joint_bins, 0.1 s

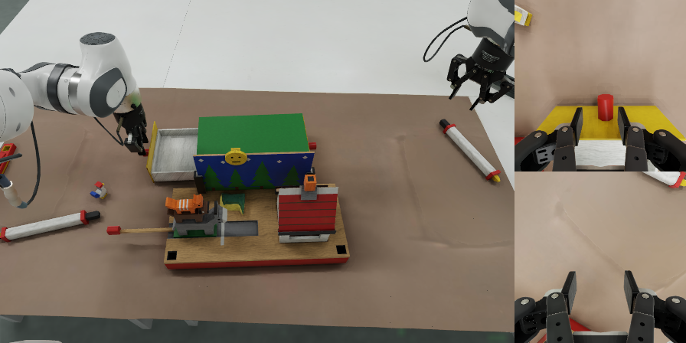R joints -1 13 -9 -88 3 100 36, 625 -495 263, -1 0 -100, -71 -70 1, 51. L joints 7 15 -19 -112 6 125 -104, 597 345 81, -2 0 -100, 100 7 -2, 44. Camera -2 -10 827, 57 2 -82, 4 -100 0

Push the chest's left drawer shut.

128 128 128 128 128 128 128 149 128 128 128 128 128 128 128 127
